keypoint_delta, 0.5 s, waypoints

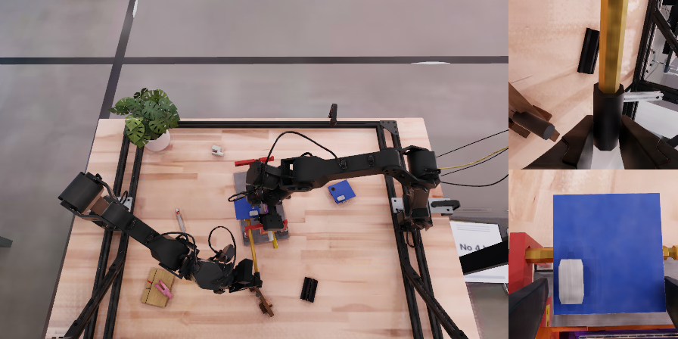R -7 908 315, -49 87 -7, -15 0 99, 69. L -5 920 106, 86 49 -13, 50 -86 8, 15. Camera 1029, -1 90 43, 100 1 0

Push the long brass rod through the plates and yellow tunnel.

R500500501499500503501501494 L490500554492513501508487503
